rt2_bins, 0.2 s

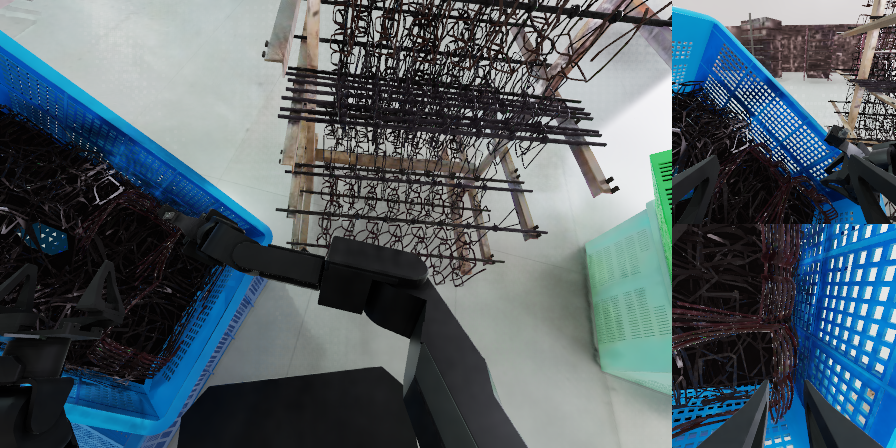R 506 194 557, 52 53 -66, 82 -54 21, 27. L 361 297 733, 100 -4 2, -4 -100 1, 99. Camera 197 -37 1137, 46 -12 -88, -11 -99 8

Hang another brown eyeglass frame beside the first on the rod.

0 133 134 118 129 134 125 183 128 128 128 128 128 128 2
